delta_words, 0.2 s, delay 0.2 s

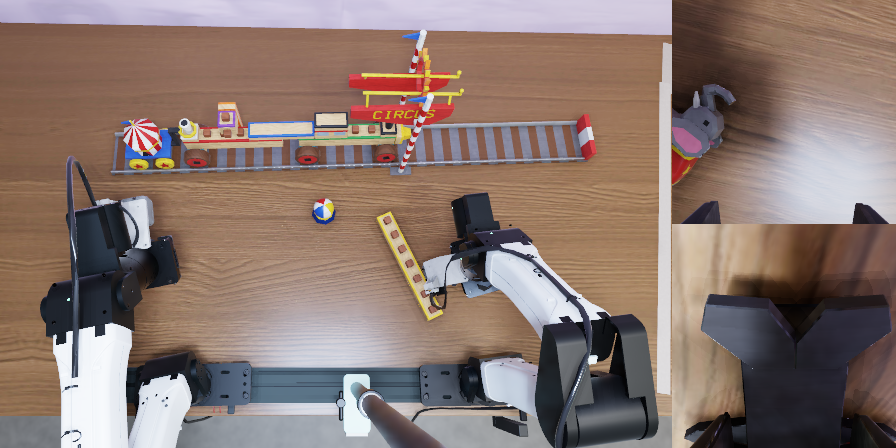R 287 889 167, 25 97 7, -25 0 97, 37. L -270 742 164, -6 91 42, 98 -2 19, 48. Camera 912, 2 96 28, 100 -2 0

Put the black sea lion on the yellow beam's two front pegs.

R right 1 tipaway 0 close 18 L right 0 open 1
